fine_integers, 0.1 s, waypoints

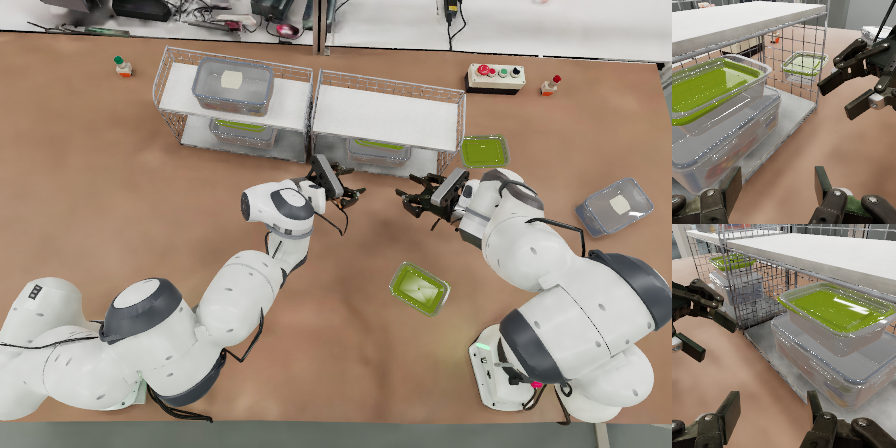R 448 -249 110, 58 68 -45, 75 -66 -2, 59. L 458 -111 103, 39 -80 -46, -89 -46 3, 64. Camera -2 0 1176, 29 -5 -95, 1 -100 5
44795,-24931,11021,-21461,-9598,-13074,5905,45794,-11140,10266,19627,-11773,11740,6444

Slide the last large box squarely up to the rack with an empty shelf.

43310,-29608,12248,-21145,-12250,-11819,5926,44629,-10709,10158,19667,-13793,10093,4005
